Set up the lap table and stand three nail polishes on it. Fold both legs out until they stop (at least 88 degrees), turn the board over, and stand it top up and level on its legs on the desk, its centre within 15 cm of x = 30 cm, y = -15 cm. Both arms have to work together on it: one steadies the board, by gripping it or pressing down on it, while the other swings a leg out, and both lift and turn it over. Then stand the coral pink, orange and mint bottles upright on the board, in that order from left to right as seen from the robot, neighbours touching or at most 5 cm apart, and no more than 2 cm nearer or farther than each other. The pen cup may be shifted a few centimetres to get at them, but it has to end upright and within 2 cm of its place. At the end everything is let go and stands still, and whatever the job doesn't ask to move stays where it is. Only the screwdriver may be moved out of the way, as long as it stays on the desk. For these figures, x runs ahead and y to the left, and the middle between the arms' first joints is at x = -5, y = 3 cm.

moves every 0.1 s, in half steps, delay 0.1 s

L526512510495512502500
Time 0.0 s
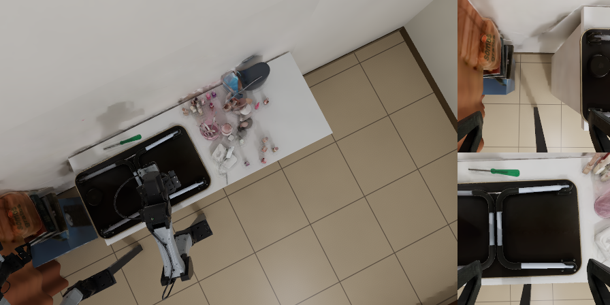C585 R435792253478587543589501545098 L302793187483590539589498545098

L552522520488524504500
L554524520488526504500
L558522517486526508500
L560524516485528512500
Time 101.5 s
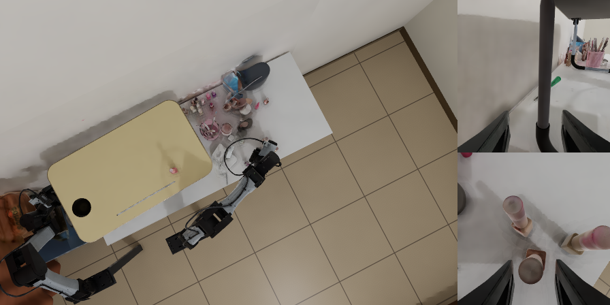C585 R544854288523577559592502462040 L324833251560498580580501440049

R508494514505498493500
R505492510504498495460
R503492510504498495460
R501492509503498497482
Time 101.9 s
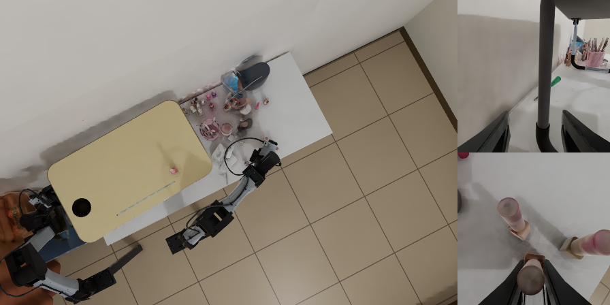C585 R545854289524576560592501462015 L324833251560498580580501440049

R501494509503498497486
R502494507503498497486
R502494505503498497486
R500470504
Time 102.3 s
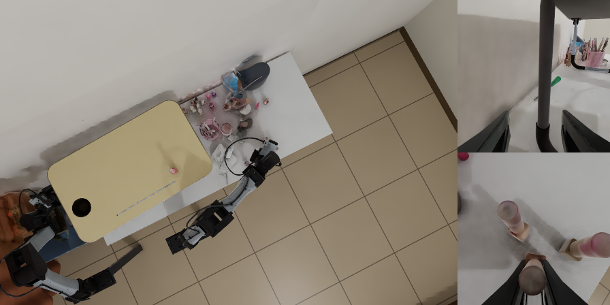C585 R545854289525575561592500462015 L324833251560498580580501440049

R499448502
R489418496497498501490
R480384490497498503490
R455358483497496501490
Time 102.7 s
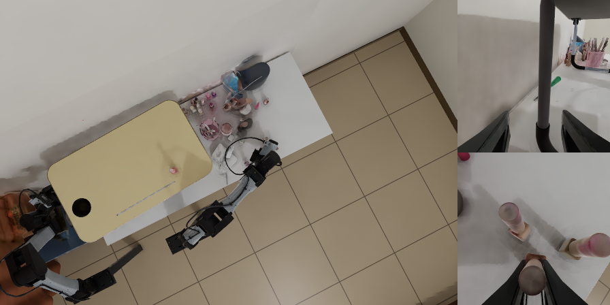C585 R545851289523577559592502462015 L324833251560498580580501440049

R427344477497496501490
R435376480
R425382489498492499490
R422388490500490500490
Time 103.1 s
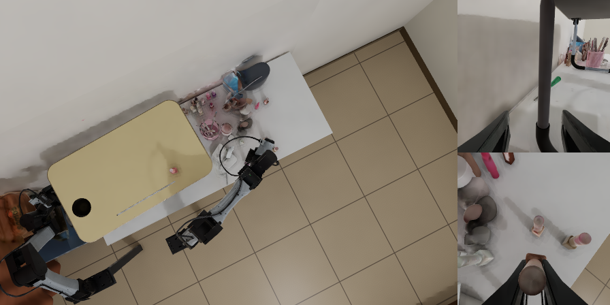C585 R536833288522577560594501465015 L324833251560498580580501440049

R409374487501488498490
R398352488507484494490
R428374488508490495490
R425378483509488493490
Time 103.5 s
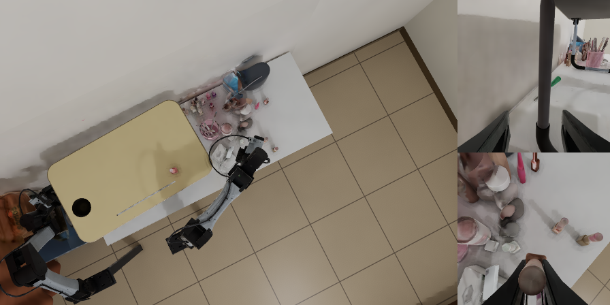C585 R523817288518576562596500473015 L324833251560498580580501440049

R418384478508486495490
R399382467506482496490
R386368457508478495490
R416392462508482495490
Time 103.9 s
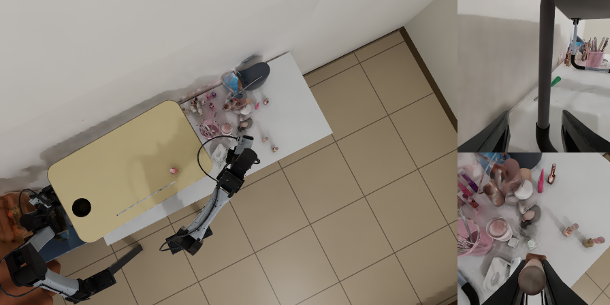C585 R511805287515575565598499480015 L324833251560498580580501440049

R417400454506482496490
R413408453503480497490
R392402445503478499490
R376386437507476498490
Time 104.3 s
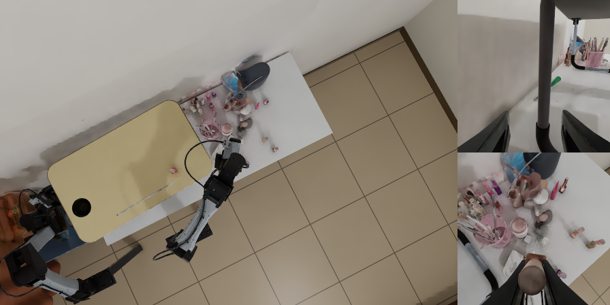C585 R500793282511573567599497488015 L324833251560498580580501440049

R408408444507484498490
R417434443502486501490
R418464446494486504490
R409474447489484507490
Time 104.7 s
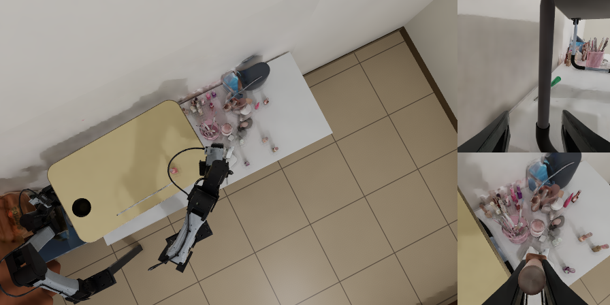C585 R488782277505572570600496496015 L324833251560498580580501440049

R426472451494488504490
R428458454499488502490
R424452457504488501490
R414448462504486501490
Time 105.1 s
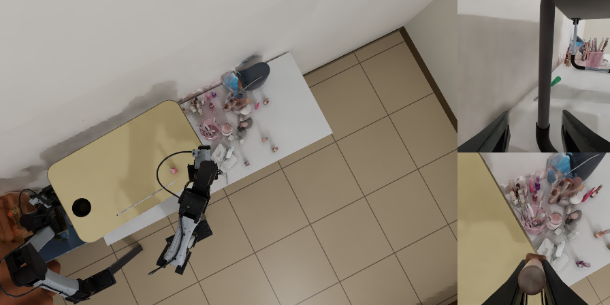C585 R476780274498574567600498506015 L324833251560498580580501440049

R408466461504482501490
R415484458501482503490
R427498456499484502490
R446504463497490503490
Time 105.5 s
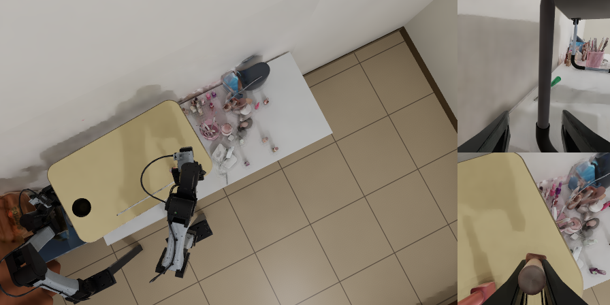C585 R461778271489574567598499518015 L324833251560498580580501440049

R470514472
R488520476
R497522480
R497508486
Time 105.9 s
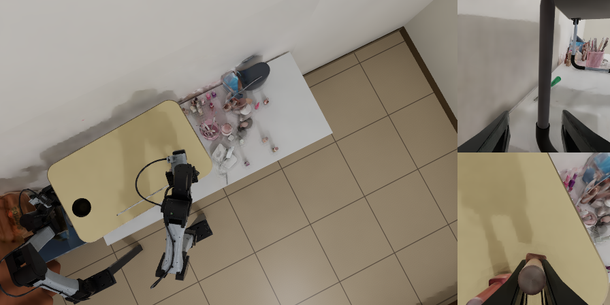C585 R458784268486577562598501520015 L324833251560498580580501440049

R497498490509500499490
R496494492509500499490
R497494490507500498490
R497496490507500498490
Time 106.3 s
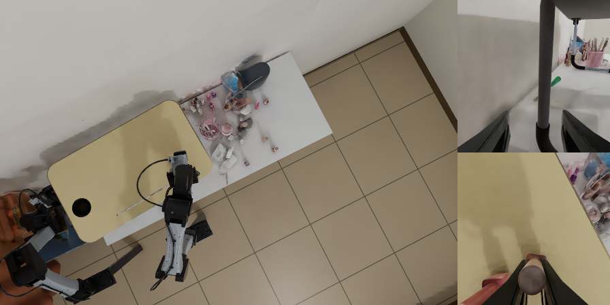C585 R458787268486577562598501520015 L324833251560498580580501440049

R496496488507500498490
R496490488509500499490
R496486488507500498490
R495486490
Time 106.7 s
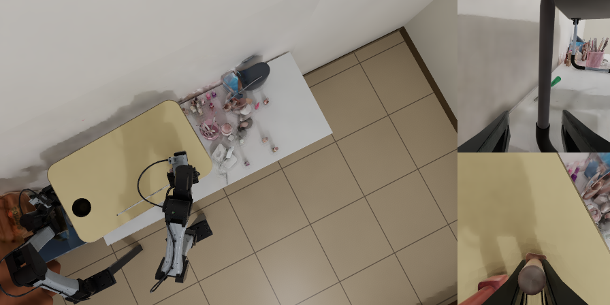C585 R458788268487576563598500520015 L324833251560498580580501440049

R495486490
R496486488
R498486489
R498488489
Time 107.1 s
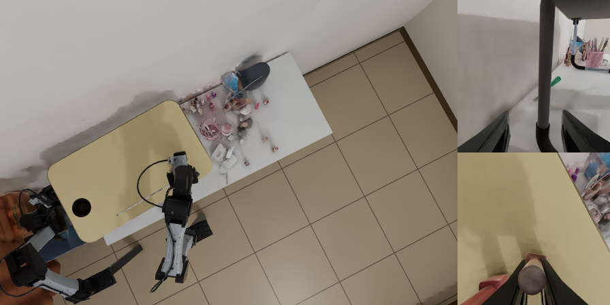C585 R458788268487576564598500520015 L324833251560498580580501440049

R499490491
R498496495
hold
hold
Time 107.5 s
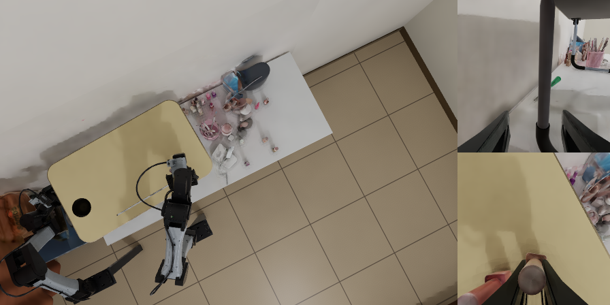C585 R457786267487575565598499520015 L324833251560498580580501440049

hold
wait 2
R500502500499500502519
R500502500499500502519
R500502500499500502516
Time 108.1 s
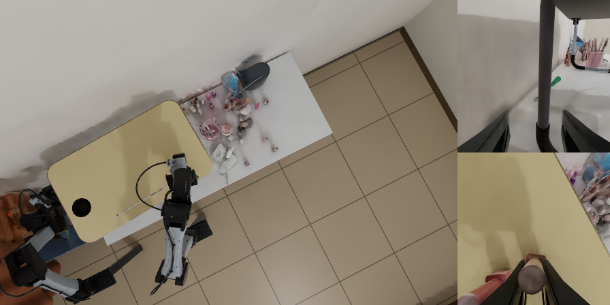C585 R457786267487575565598499520032 L324833251560498580580501440049

hold
hold
hold
R500476494
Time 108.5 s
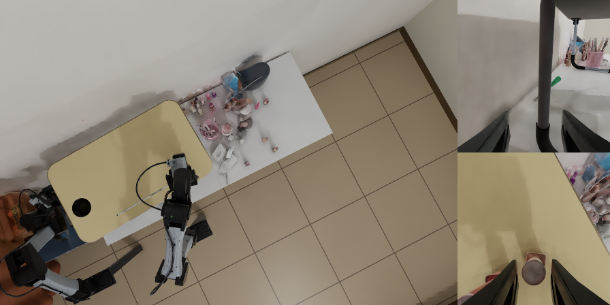C585 R457786267487575565598499520032 L324833251560498580580501440049

R500450489
R499430480497498501500
R499426474493498502500
R525434486497498501500
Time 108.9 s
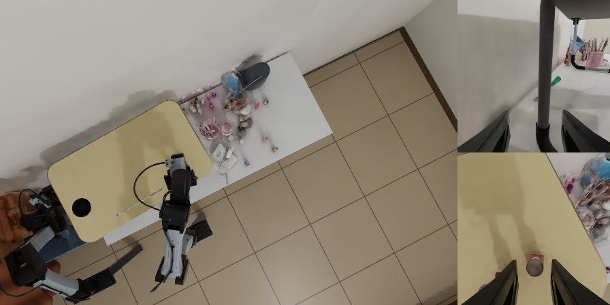C585 R457776266487573567598499520032 L324833251560498580580501440049

R549442505504498501500
R568462523510502497500
R566474535515502495500
R564480541519502494500
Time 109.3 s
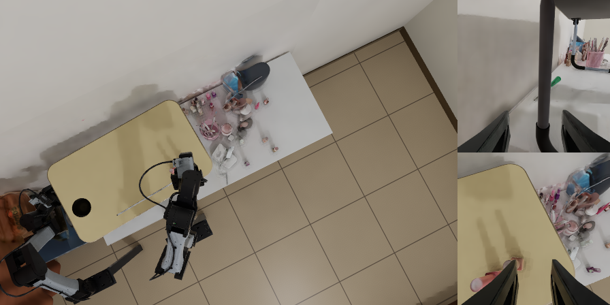C585 R467768269490571570599499515032 L324833251560498580580501440049

R546478538522500493500
R550498538517502494500
R555522535512502496500
R563530532510506495500
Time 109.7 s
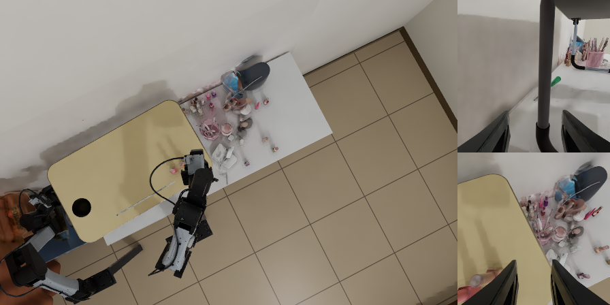C585 R476771273493567574599499511032 L324833251560498580580501440049

R567532527508508495500
R559530526508504495500
R557536525506504496500
R542524520506502496500
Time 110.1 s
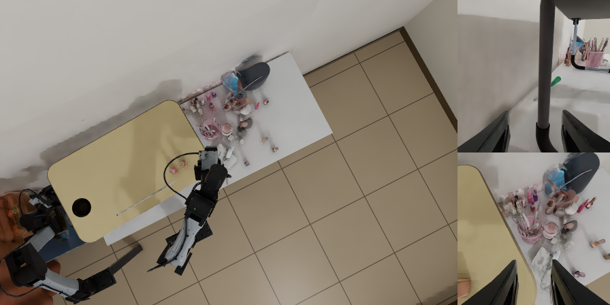C585 R486780276497568573600500504032 L324833251560498580580501440049

R544530525503502497500
R551536530503504499500
R564552534498506499500
R552544528
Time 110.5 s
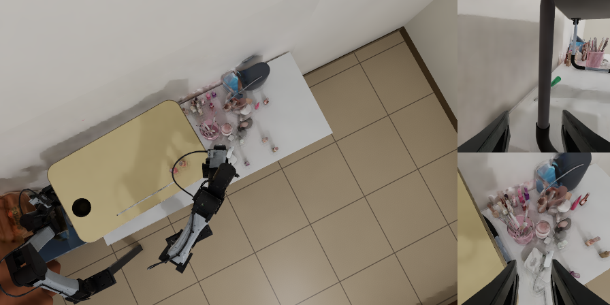C585 R494786278500569572600501499032 L324833251560498580580501440049

R551538534501504498500
R556532538501506496500
R568538547502508494500
R556534538501508496500
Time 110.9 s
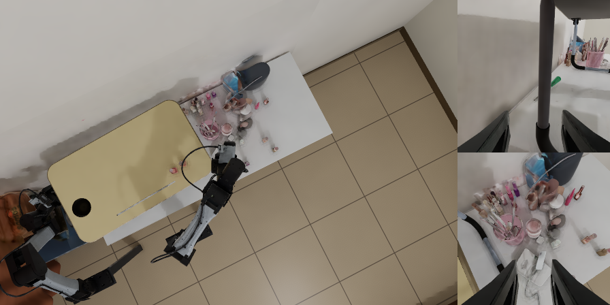C585 R501793282502571571600502496032 L324833251560498580580501440049

R559528543505510493500
R564522547511514489500
R572526554511516489500
R568552553508518490500
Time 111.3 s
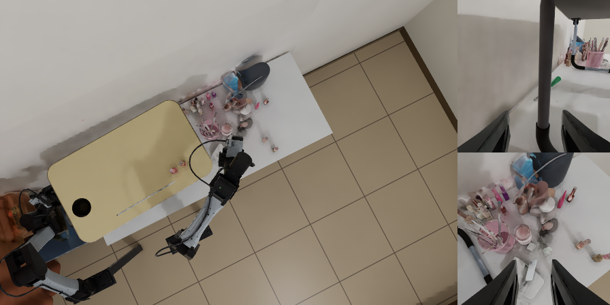C585 R508798288506569572600500492032 L324833251560498580580501440049

R561566548505518493500
R549566540505518493500
R538566531501514496500
R528570523499512497500
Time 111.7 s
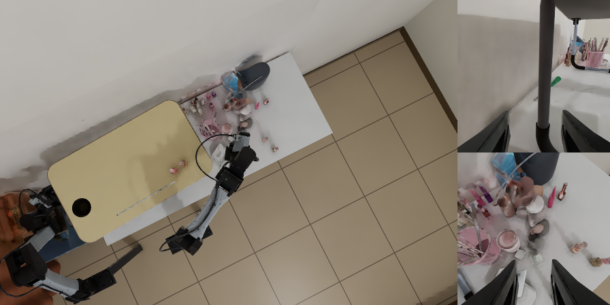C585 R514810293512569571599500484032 L324833251560498580580501440049

R522580517496510499500
R516566514496508499500
R513568516496508499500
R513568518496508499500
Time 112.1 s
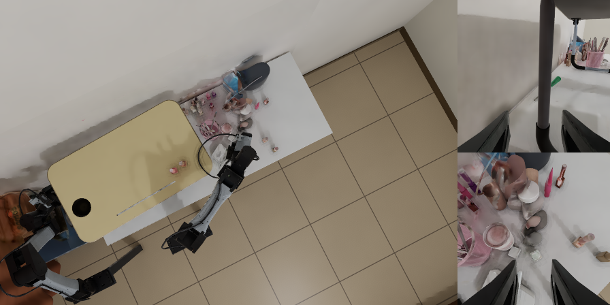C585 R515821293513572568598501480032 L324833251560498580580501440049

R511572517496508499500
R512574515496508499500
R513562516497508497500
R515546518500506496500
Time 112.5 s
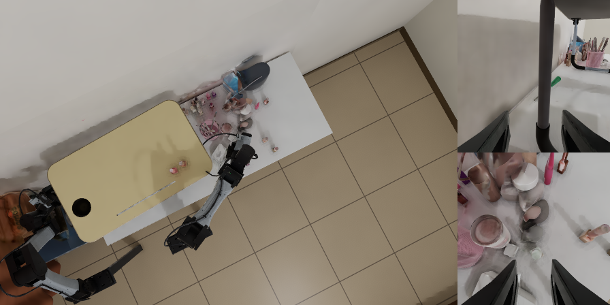C585 R515833294514575565597502477032 L324833251560498580580501440049

R516536519500506496500
R513532516500504496500
R510530512
R509530510499504497500
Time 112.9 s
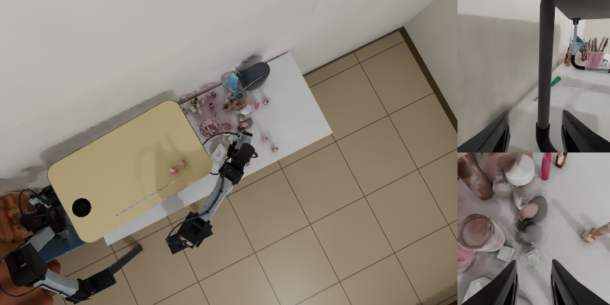C585 R517837295515575565597501476032 L324833251560498580580501440049

R507528509
R507528509
R507530509
R507526509
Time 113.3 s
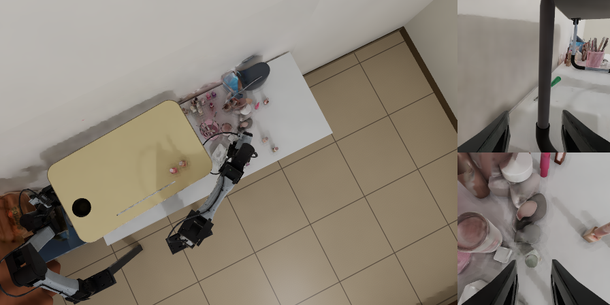C585 R517839296516575565597501475032 L324833251560498580580501440049

R505520508
R504514506
R504512506
R504512506
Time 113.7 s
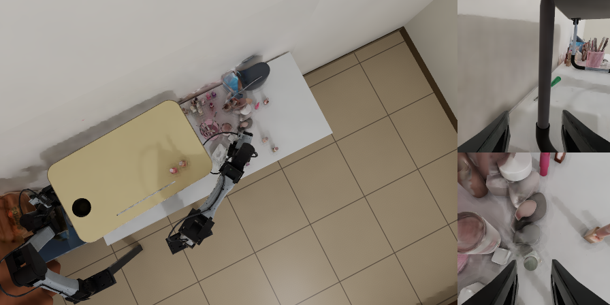C585 R517840296516574565597501475032 L324833251560498580580501440049

R505512504
R503512503
R501506503
hold
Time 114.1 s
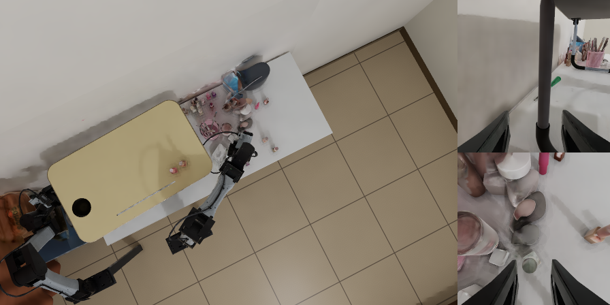C585 R518842296517575564597500474032 L324833251560498580580501440049

hold
hold
hold
R499518504
R497536507
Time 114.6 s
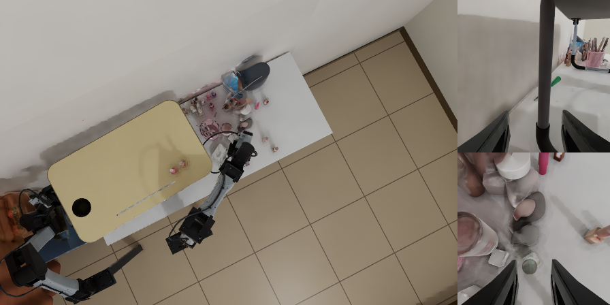C585 R518842297517575564597500474032 L324833251560498580580501440049

R497554509
R499560508
R501546509
R505528510
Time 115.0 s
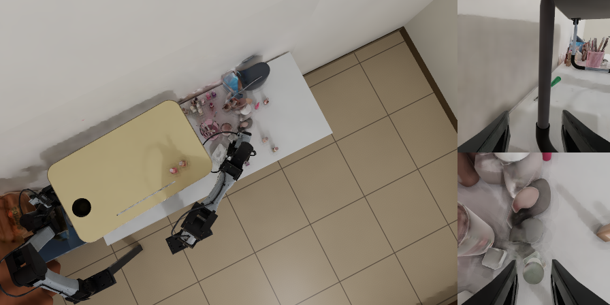C585 R517852297516576562597501474032 L324833251560498580580501440049

R505508510
R505498508
R502496505503502499467
R501500503500502500467
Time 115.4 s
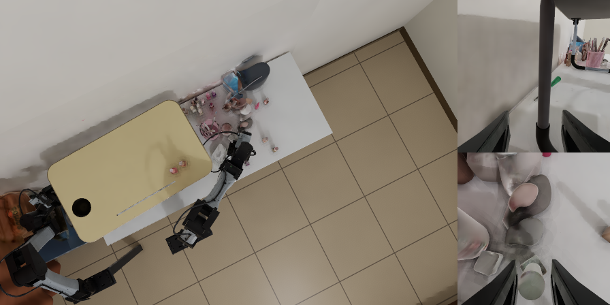C585 R518853298517575564597500474015 L324833251560498580580501440049

R500500500500502500486
R500500500500500500486
R500500500500500500486
R495482490
R492462480
R490436464497498501490
R488412451
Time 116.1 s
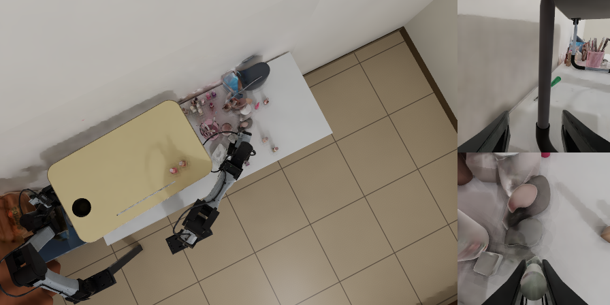C585 R517853297517576563596500473015 L324833251560498580580501440049

R493382457500494500490
R495368466501492498490
R486358480503488497490
R473350488508484496490
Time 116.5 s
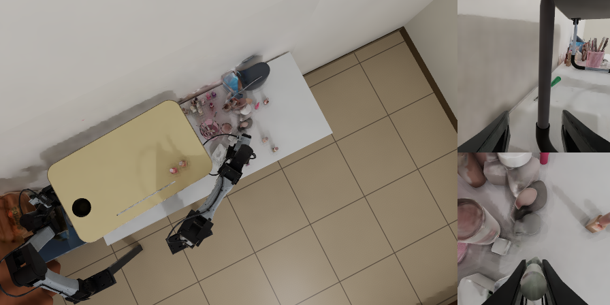C585 R516838293517577562597500474015 L324833251560498580580501440049

R456346486508482495490
R450342486510480495490
R440336482513478494490
R432334481515478493490
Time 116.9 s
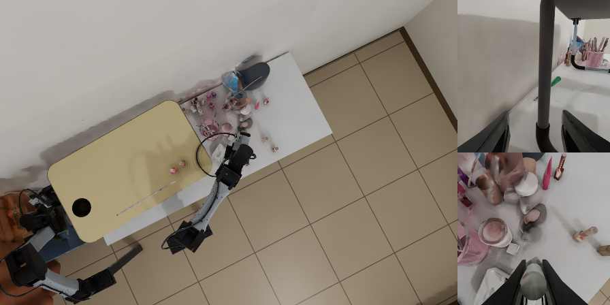C585 R513817293515573566598498480015 L324833251560498580580501440049

R421344460513478494490
R412352444510478495490
R410384432503478499490
R411410429497478501490
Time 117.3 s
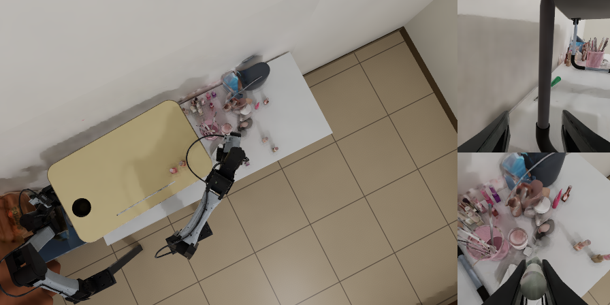C585 R502797289511569572599496488015 L324833251560498580580501440049

R413434429492478504490
R404432426492476505490
R394416424492474504490
R389414431495472502490
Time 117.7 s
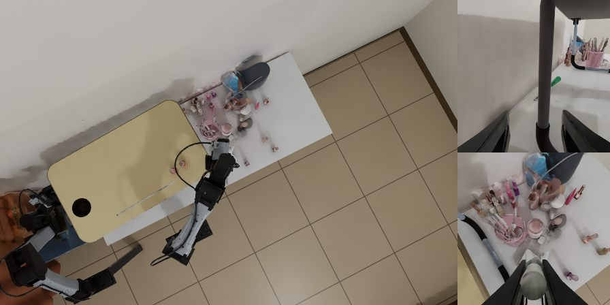C585 R491789281503573568600498497015 L324833251560498580580501440049

R390426435495472502490
R402452442492474505490
R407474451492474505490
R415484458494476504490
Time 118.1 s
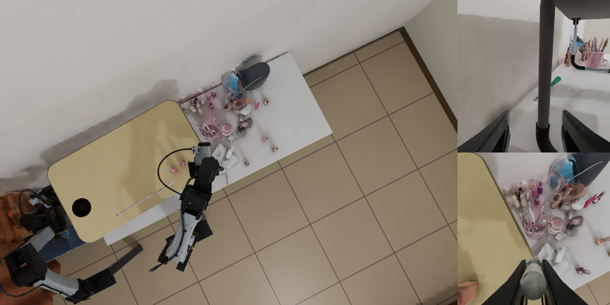C585 R476780276494575566600499510015 L324833251560498580580501440049

R421486464499476504490
R446482467504484501490
R470494472504490501490
R486508475504494501490
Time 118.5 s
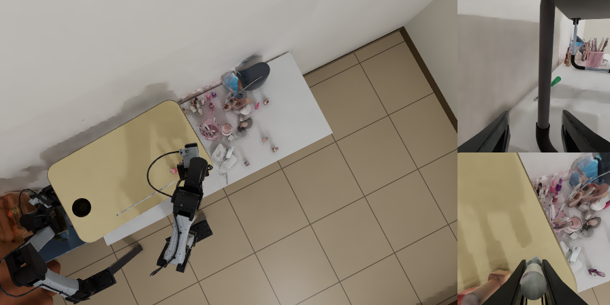C585 R467781274488576564598500518015 L324833251560498580580501440049

R489512483504496501490
R492506488506496500490
R492494493511496500490
R492490493511496498490
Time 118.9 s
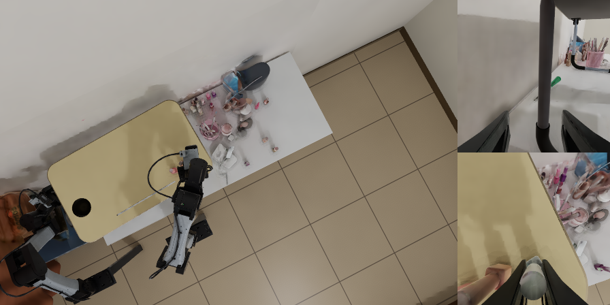C585 R467787273487578561598502518015 L324833251560498580580501440049

R493488491511496498490
R491492490511494500490
R493494491509496499490
R491494490506496500490
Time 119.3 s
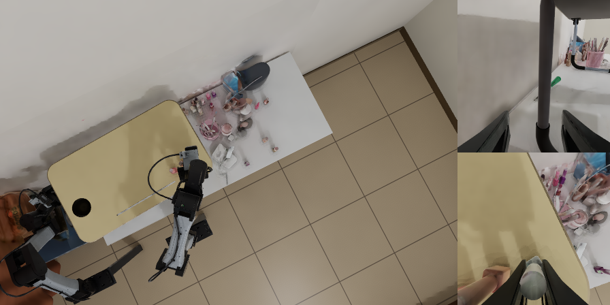C585 R467787273488576564598500518015 L324833251560498580580501440049

R493494491
R493494489
R492494488
R492494488
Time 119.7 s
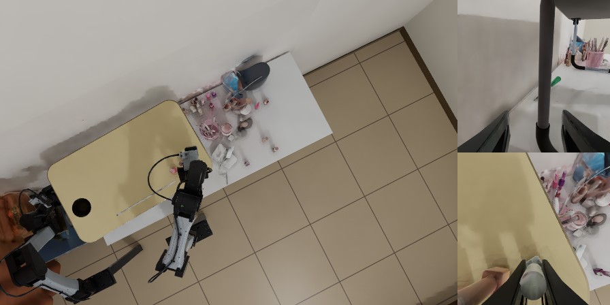C585 R467787273488575565598500518015 L324833251560498580580501440049

R492494488
R493494489
R495494492
R496494494
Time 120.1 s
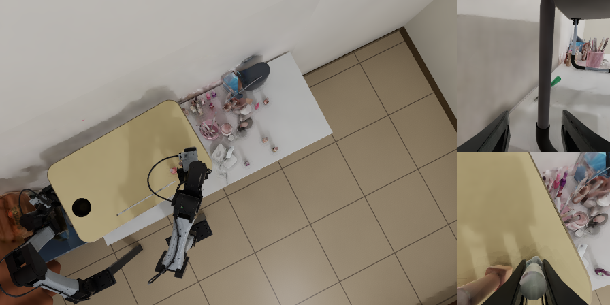C585 R466787272487575565598501519015 L324833251560498580580501440049

R499496497
hold
hold
R502498501500500500519
R502498501500500500519
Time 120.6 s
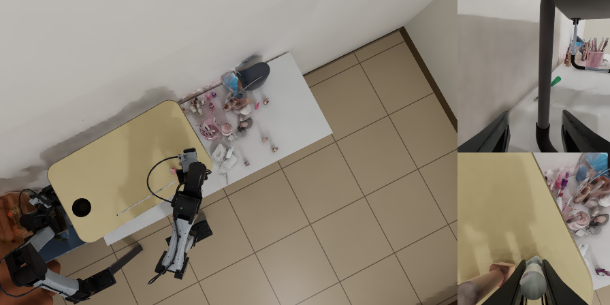C585 R466787271486575565598501520017 L324833251560498580580501440049

R502498501500500500516
hold
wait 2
R501470496
R502442490
